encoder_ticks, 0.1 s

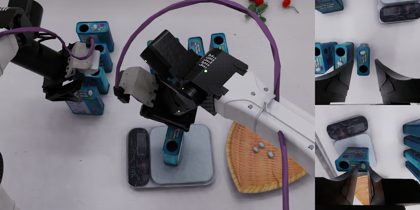R joints 47 110 100 -59 -13 -28, 264 22 150, 7 40 -91, 98 -20 -1, 21. L joints 0 108 90 -74 40 92, 345 228 132, -2 -64 -77, -100 2 1, 53. Camera 1 13 855, 39 5 -92, 4 -100 -4
2588,3302,3185,1380,1906,1730,21,2046,3275,3069,1203,2499,3096,53

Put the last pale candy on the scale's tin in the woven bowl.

2587,3299,3169,1390,1905,1736,21,2046,3275,3069,1203,2499,3096,52
